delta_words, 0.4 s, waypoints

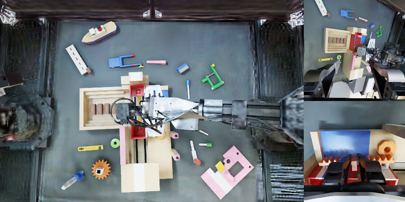R 14 618 37, -1 100 2, 4 2 -100, 10. L -254 305 61, 49 86 11, 84 -50 18, 61. Camera 699, 0 99 12, 100 0 0

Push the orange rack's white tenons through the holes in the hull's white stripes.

R left 3 up 1 tipaway 0 close 10 L right 0 tipaway 0
